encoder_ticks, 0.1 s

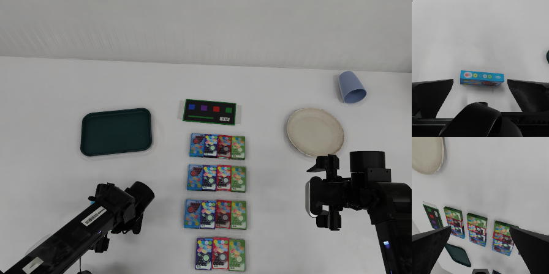R joints 2 69 73 -70 -18 -89, 266 -249 171, 35 32 -88, -93 0 -37, 88. L joints -29 76 48 -73 -42 56, 197 325 71, 17 65 -74, 98 -6 17, 87. Camera 18 18 883, 48 1 -88, 4 -100 1
2065,2831,2881,1253,1848,1037,88,1719,2907,2592,1218,1574,2689,87

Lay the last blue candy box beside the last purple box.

2065,2831,2881,1253,1848,1037,88,1731,2909,2577,1222,1542,2696,88
